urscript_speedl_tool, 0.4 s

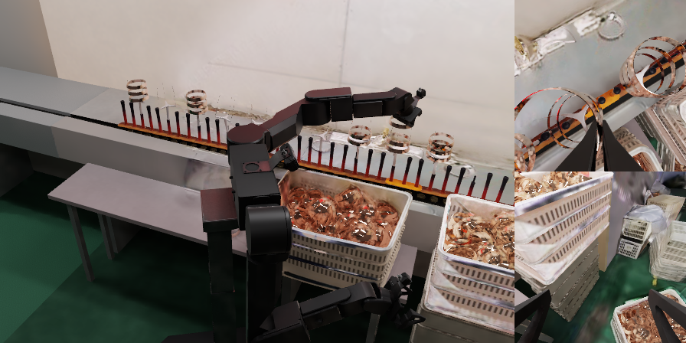R 466 1146 973, 93 36 10, 11 0 -99, 99. L 596 921 1670, 46 83 32, 58 -1 -81, 5. Base. Camera 1425, 0 56 83, 100 0 0

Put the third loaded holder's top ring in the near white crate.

speedl(in_tool([0.000, 0.000, 0.000, 0.00, 0.00, 0.00]), a=5) # right
rq_move(3) # right
speedl(in_tool([-0.058, 0.039, -0.052, -0.13, 0.02, 0.22]), a=5) # left
rq_move(255) # left
set_base([0.000, 0.000, -0.003])
